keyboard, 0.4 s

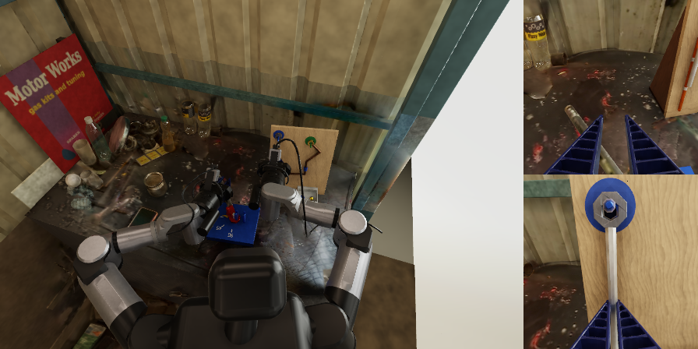R 64 836 772, 11 21 97, 99 0 -11, 9. L -140 855 673, 28 30 91, 96 -1 -30, 26. Camera 1040, 0 78 63, 100 0 0

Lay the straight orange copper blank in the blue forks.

R> a3 r6 s24 x9 L> x1
